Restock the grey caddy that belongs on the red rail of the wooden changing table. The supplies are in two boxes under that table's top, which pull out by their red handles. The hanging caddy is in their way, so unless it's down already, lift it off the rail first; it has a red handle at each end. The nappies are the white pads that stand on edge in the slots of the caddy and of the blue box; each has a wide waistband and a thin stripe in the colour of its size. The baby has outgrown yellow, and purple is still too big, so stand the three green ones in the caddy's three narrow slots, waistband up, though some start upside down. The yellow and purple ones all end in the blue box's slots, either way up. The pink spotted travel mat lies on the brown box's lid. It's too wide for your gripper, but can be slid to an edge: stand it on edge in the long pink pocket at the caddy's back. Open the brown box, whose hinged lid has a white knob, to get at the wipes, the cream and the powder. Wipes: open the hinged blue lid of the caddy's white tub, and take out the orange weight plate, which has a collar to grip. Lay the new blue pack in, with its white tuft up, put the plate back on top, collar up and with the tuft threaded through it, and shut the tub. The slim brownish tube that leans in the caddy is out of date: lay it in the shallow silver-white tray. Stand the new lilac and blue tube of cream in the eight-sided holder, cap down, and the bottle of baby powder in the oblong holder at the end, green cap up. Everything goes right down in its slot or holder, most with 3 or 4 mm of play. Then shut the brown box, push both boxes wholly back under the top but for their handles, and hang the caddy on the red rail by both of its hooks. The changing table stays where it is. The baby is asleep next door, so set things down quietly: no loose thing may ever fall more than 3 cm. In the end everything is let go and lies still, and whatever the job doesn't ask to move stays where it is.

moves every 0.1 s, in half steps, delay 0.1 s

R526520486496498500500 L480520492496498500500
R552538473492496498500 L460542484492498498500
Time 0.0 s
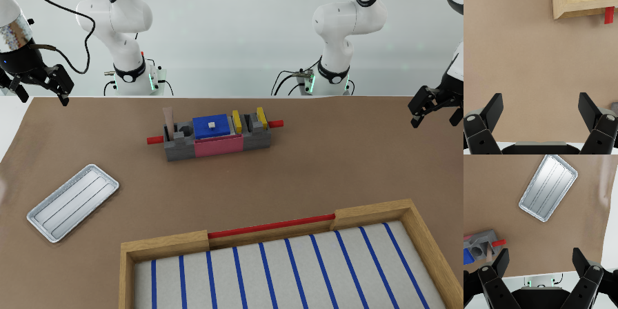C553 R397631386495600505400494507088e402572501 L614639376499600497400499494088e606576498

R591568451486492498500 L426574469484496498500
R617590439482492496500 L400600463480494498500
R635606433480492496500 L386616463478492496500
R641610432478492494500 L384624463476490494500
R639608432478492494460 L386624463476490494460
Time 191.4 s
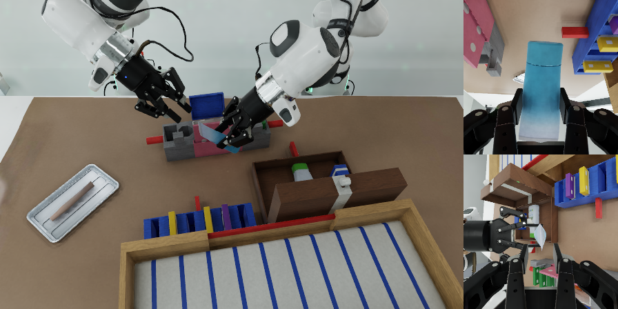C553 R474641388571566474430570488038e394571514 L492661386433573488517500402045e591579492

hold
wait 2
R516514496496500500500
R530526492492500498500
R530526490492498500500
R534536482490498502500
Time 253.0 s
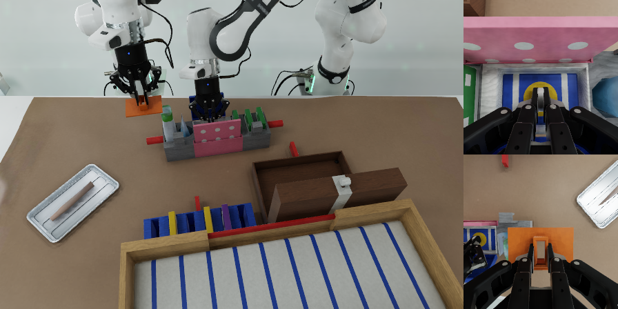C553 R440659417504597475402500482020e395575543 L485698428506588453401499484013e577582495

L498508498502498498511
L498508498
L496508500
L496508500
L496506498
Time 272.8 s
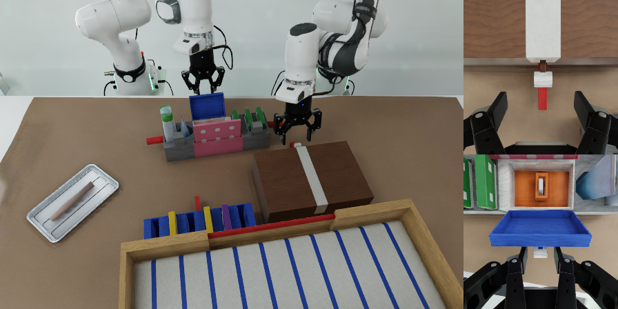C553 R480688453505597474402500481041e398574542 L552701415506595468401500484079e600573516

L498508496
L500506498
L500504500
hold
hold
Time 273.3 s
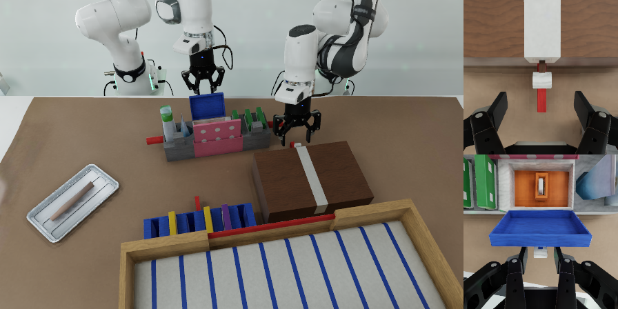C553 R480688453505597474402500481041e398574542 L552702414506594467401500484079e599573515

hold
hold
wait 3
R500496500500500500460 L502516486
R500496500500500500460 L504530472
R498498500500500500463 L506540462
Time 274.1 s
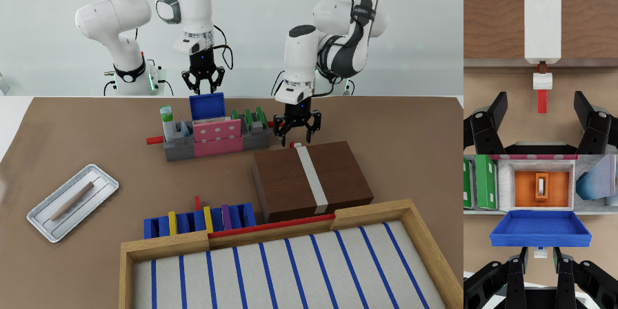C553 R480688453505596474402500481030e398574542 L552703414506594466401500484079e599574514

R498498502500500500478 L505544454
R498500502500500500482 L501532446
R498500502500500500482 L497518442
R498500502500500500482 L495508436
L497500432
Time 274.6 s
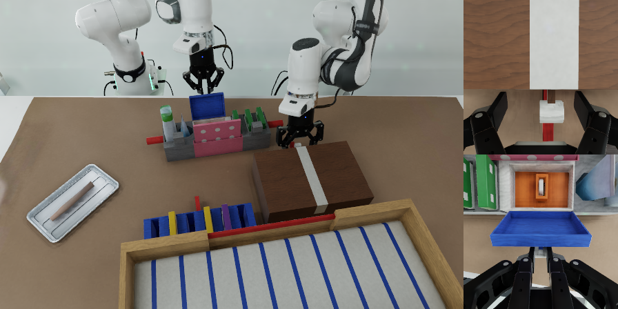C553 R480688453505596474402500481018e398575542 L554709407505594467401500483079e597575504

R500486490 L501500428
R502472478 L505500424
R506462462 L509500420
R509458450 L511500418
R509464442 L513500414500504496500
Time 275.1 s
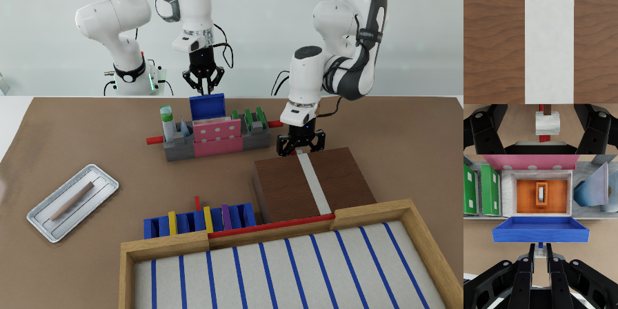C553 R481685450506596472402501482018e398574542 L554708399504594466402498482079e597576498

R511472438506498504490 L515502410498504494500
R515486432506498504490 L517500400494504494500
R521494424508496504490 L521500390492504492500
R523502418506496504490 L521500382490502494500
R523510416506496504490 L519502378488500494500
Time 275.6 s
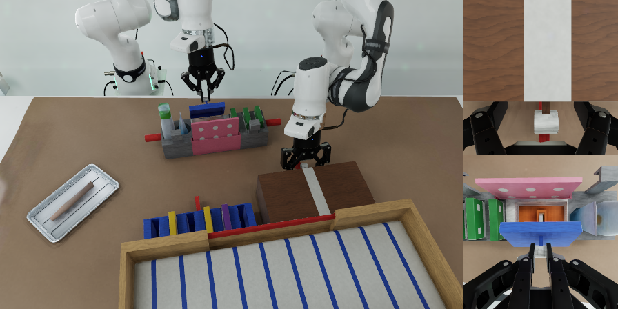C553 R481680441505596472401501484018e401573538 L556708385505593463401499484079e597579489

R525522416506496502490 L519500374488498496500
R525530416506496502490 L517500372486498496500
R525538420504494500490 L515502372486500498500
R523544424502494500490 L515502374486500498500
R521542438 L513502380486500496500
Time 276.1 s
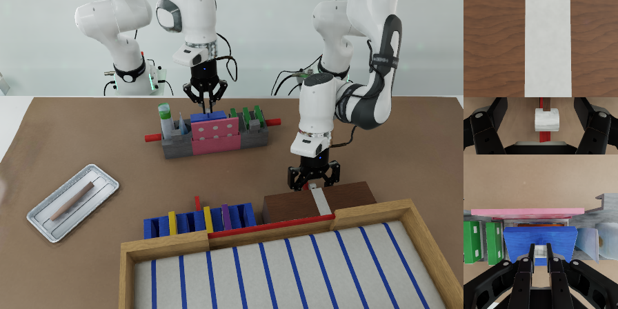C553 R483683431504596473401499484019e407571527 L560708367507590456401500484079e597584479

R519536450 L511500384486500496500
R518528460 L509498392486500496500
R516524468 L507498400488500496500
R516518472 L507496404488500496500
R516516472 L509496404488500496500
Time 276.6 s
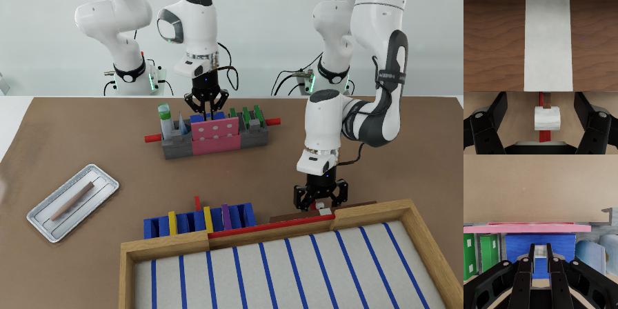C553 R484687426503596474402499482018e410571520 L563709352507587451401499484079e596590470

R516516474 L507494424490500496500
R516516474 L507496428490500496500
R516516474 L505496432490500496500
R516514474 L505494434490500496500
R514512476 L505494442492498496500
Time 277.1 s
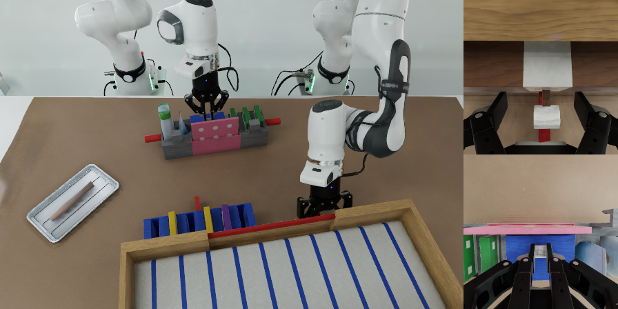C553 R484688426503596474402498482018e410571519 L564709343508584447401499484080e595593465

R514508480 L505494446492498496500
R514502486 L505494450492500496500
R512502494 L505492450492500496500
R510504502 L507494450492500496500
R510506504 L507494448492498496500
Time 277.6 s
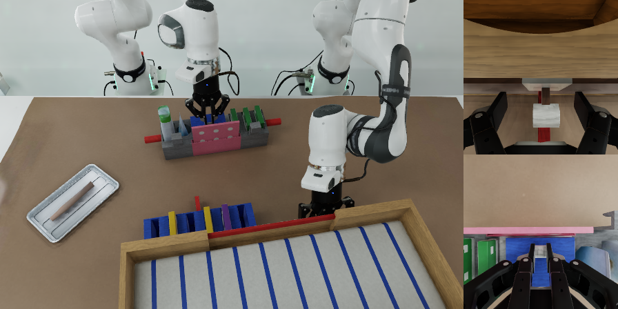C553 R485688422503596474402498482018e411571516 L564709339508583445401499484080e595596463

R510506506 L507494448492498496500
R510506506 L505494454494500496500
R510506506 L504494460494500496500
R510506506 L504496466494500496500
R510506506 L504494470496500496500
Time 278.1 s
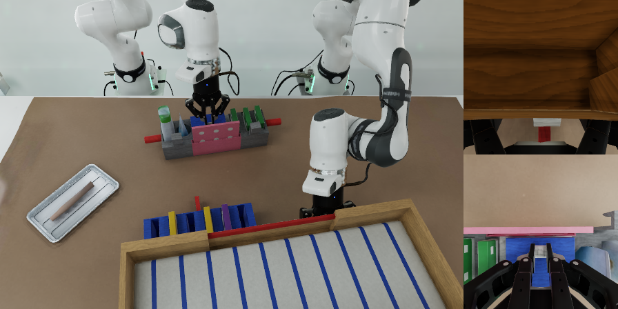C553 R485688422503596474402498482018e411571516 L565709335508582444401498484080e594597461

R510506506 L502494472496500496500
R510506506 L502494474496500496500
R510506506 L502494476
R510506506 L500496484
R510506506 L500498490
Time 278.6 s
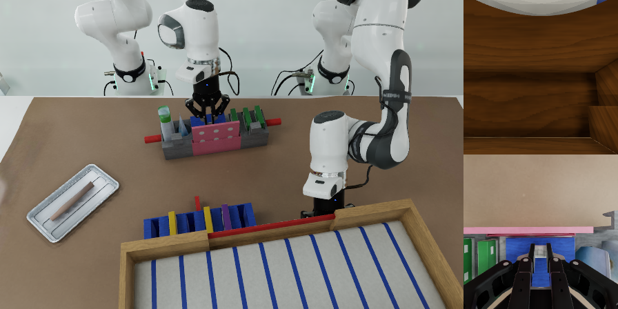C553 R485688422503596474402498482018e411571516 L565708333509581442401499484080e594598461

R510506506
R510506506
R510506506 L502500504
R510506506 L502500506
R510506506 L502500506
R510506506 L502500506
R510506506 L502500506
R510506506 L502500506
R510506506 L502500506
R510506506 L502500506
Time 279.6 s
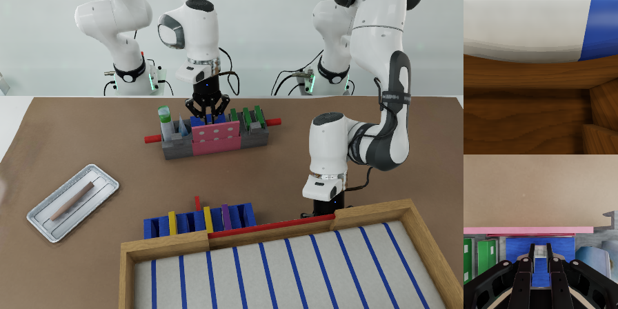C553 R485688422503596474402498482018e411571516 L565708331509581442401500484080e593599460

R510506506 L500500506
R510506506 L500500504
R510506506 L500500504
R510506506502500498520 L498486524
R510506506502500498520 L494474542
R510506506502500498520 L489458574502496502500
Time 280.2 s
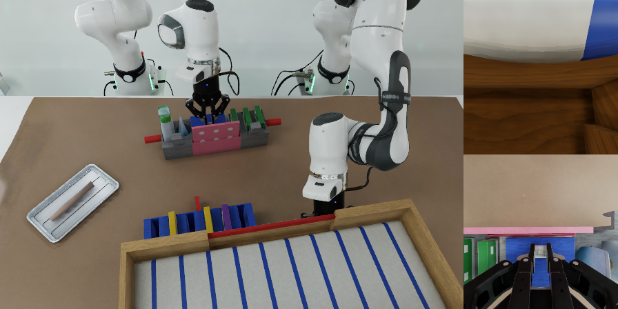C553 R485688422504596473402499482023e411571516 L565708332509581442401500484080e593598461

R504508510504500498511 L485442602504492504500
R498512516 L482444640510472516500
R494510516 L478450668516454528500
R494506516 L474462692520438538500
R494502514 L470468702522432544500
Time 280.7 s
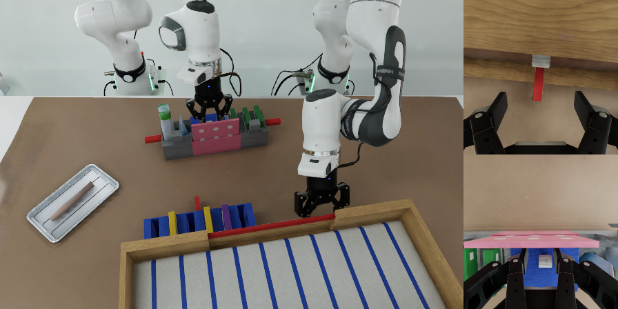C553 R486689421505596474402500482038e412571514 L560700347510584447404493472080e593589472

R494480520 L470472704523428546466
R492458526 L472474702523426546466
R490418522500500502540 L474474698523426546466
R484378514498498504540 L474472696521424546481
R478374462498498502540 L474472694521424546500
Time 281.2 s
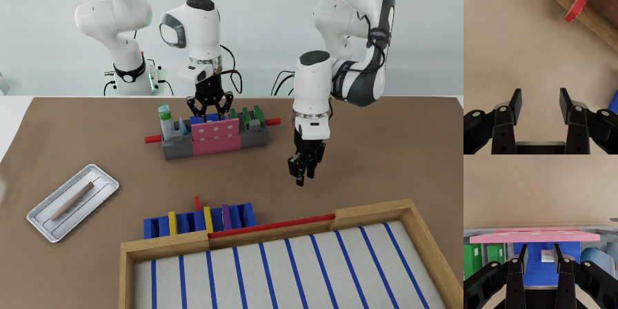C553 R487686423505597475401501483046e411571516 L553696381504594465430477432047e596578493

R473384414498496502528 L474470692521424546500
R469424368500498500516 L474470690520424544500
R468462338 L474468688520424544500
R472500322 L476468684520426544500
R476526312506496504500 L478468680520426544500
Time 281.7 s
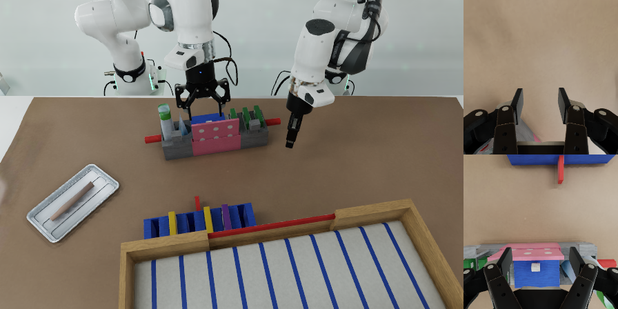C553 R483668407506596472401502484081e410571515 L545693413489597479476477406045e602574516

R482562322504496506500 L486472646514438534500
R486588334504496506500 L493476614510452526500
R492620360502496504500 L499482578504464518500
R495638380 L499486554504472514500
R495642396 L502490536502480510500
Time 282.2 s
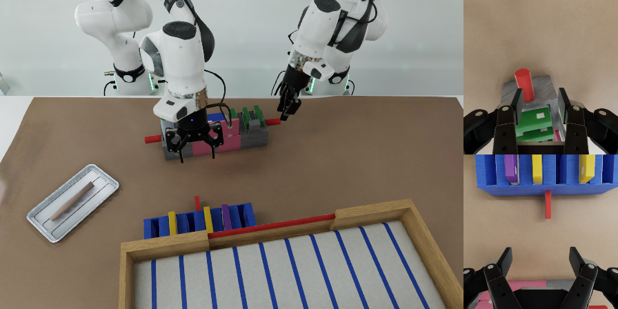C553 R479682380505597475401501484081e414577489 L541689436477596483509485402045e611575536

R493638406 L500492526502484508500
R495606422 L500494518500488506500
R495576436 L500494512500490504500
R497544450 L500494510498490504500
R496522460494500504500 L500492508498492504500
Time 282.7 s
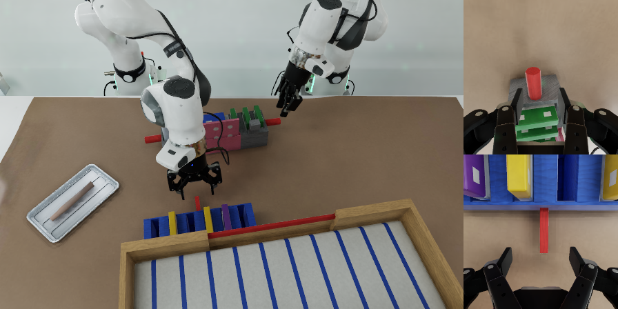C553 R478706368506597477402502482081e417587470 L541689439475596484514487402045e614577540

R496506470494500504500 L500492508498492504500
R496498476494500504500 L502492508498494502500
R496496480494502504500 L502494506
R496496482494502504500 L502496502
R496498482494500504500
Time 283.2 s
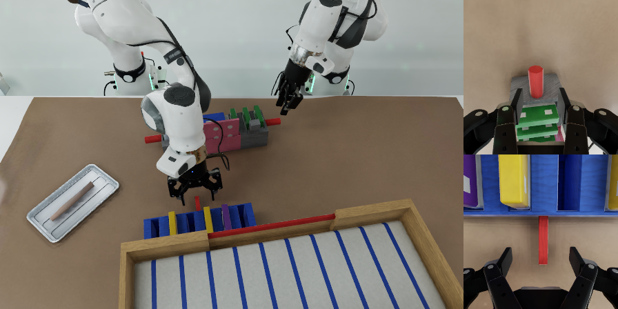C553 R478708365506597477402502482081e417590467 L541688440475595482517487402045e614577542

R496498486
R498500490
R500502494 L500502496
L500502496
L500502496
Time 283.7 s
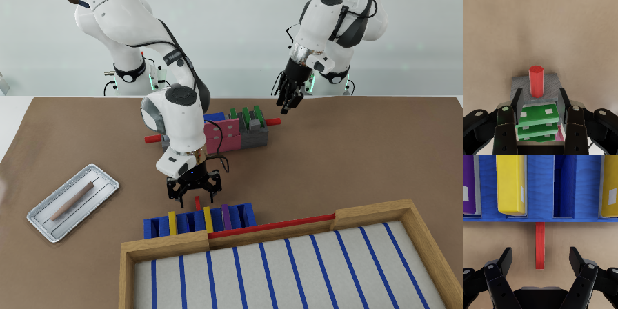C553 R478708363504597474402500482081e418590466 L541688440475595482518486403045e615578543

L500502496
L500502496
L500502496
R500514488 L500502496
R502528476 L500502496
R504538464 L500502496
R508542458 L500502496
R511532454 L498502496
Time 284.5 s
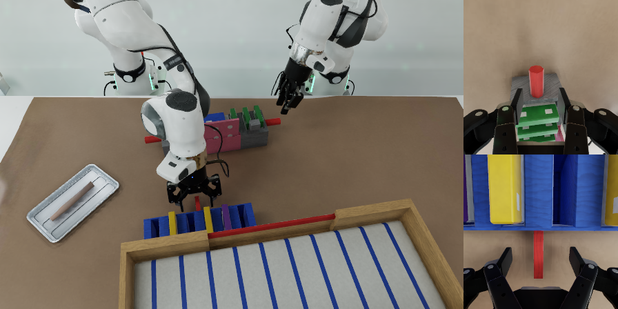C553 R477711361504597474402499482081e418592464 L541688440475595482518486403045e615578543

R513520454 L498502496
R515506450 L498502498
R517500448 L498500496
R515496444500500502500 L498498496
R515496436 L496498496
